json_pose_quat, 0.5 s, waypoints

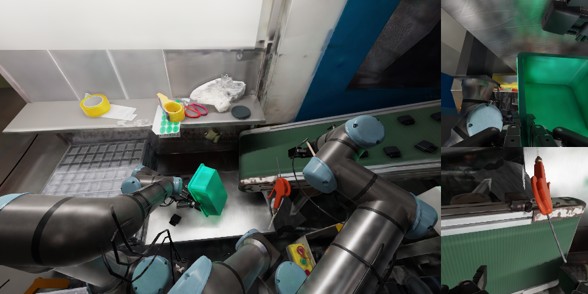R 378 -294 421, 48 0 -88, 0 100 0, 88. L 292 120 158, -27 -91 -33, 96 -26 -6, 11. Camera -76 27 949, 68 0 -74, 4 -100 3
{"right": {"position": [0.378, -0.294, 0.421], "rotation": [0.248, 0.002, 0.969, 0.002], "gripper": 0.088}, "left": {"position": [0.292, 0.120, 0.158], "rotation": [0.332, 0.635, 0.509, -0.477], "gripper": 0.011}}

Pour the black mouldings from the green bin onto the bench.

{"left": {"position": [0.292, 0.118, 0.168], "rotation": [0.333, 0.636, 0.508, -0.476], "gripper": 0.000}}
